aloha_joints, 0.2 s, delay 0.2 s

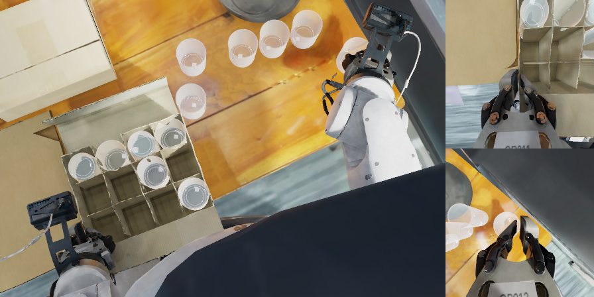R joints -99 -90 82 -92 -87 35 39, 442 -236 71, 64 -27 -72, -43 -90 -4, 4. L joints 146 -95 -87 -118 87 11 -32, 171 271 72, 51 15 -85, 28 -96 0, 2. Camera 114 49 1115, 17 -1 -98, -8 -100 0
[2.545, -1.654, -1.527, -2.057, 1.517, 0.191, -0.553, 0.01, -1.722, -1.564, 1.428, -1.610, -1.521, 0.607, 0.679, 0.03]

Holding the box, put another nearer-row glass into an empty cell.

[2.545, -1.654, -1.527, -2.057, 1.517, 0.191, -0.553, 0.00, -1.817, -1.567, 1.392, -1.736, -1.564, 0.643, 0.715, 0.00]
